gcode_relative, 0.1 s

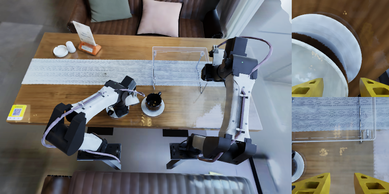R 269 -271 287, 50 2 -86, -3 -100 -4, 24. L 204 133 67, 13 9 -99, -87 -47 -15, 37. Camera -152 22 873, 47 -3 -88, -1 -100 2

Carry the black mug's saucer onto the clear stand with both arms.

T1 G91 G1 X-4.2 Y6.0 Z-12.4 A2.7 B-0.9 C-0.4 S14.3
T2 G91 G1 X0.9 Y-0.8 Z5.7 A-0.1 B-0.2 C0.0 S37.6
